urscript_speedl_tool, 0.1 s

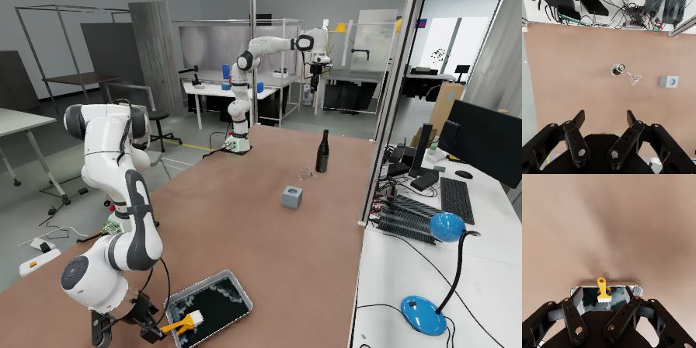R -314 791 445, 28 94 20, -55 -1 83, 87. L 336 349 1649, -1 100 -4, -36 -4 -93, 87. Camera 858, 0 50 87, 100 0 0

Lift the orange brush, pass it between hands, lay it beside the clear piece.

speedl(in_tool([0.000, 0.000, 0.025, 0.00, 0.00, 0.00]), a=5) # right
rq_move(1) # right
speedl(in_tool([0.000, 0.000, 0.000, 0.00, 0.00, 0.00]), a=5) # left
rq_move(1) # left
